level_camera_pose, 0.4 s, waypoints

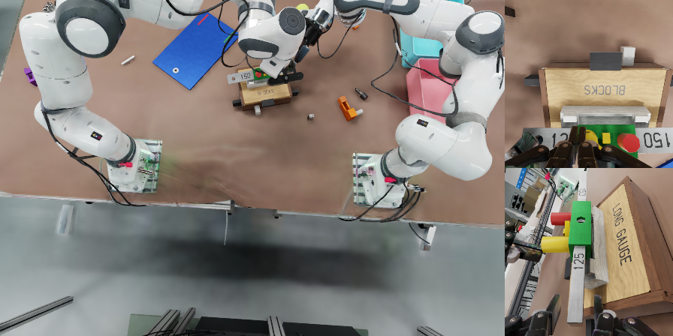R 157 919 630, -53 47 -71, -11 79 61, 37. L 92 870 571, -1 98 21, -98 3 -20, 1. Camera 1035, 0 98 22, 100 0 0
R539730407447547429489579561037 L523717393499598521402503480001

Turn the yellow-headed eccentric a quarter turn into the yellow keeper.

R539730407447547429489579560033 L520721392497598517402500482002
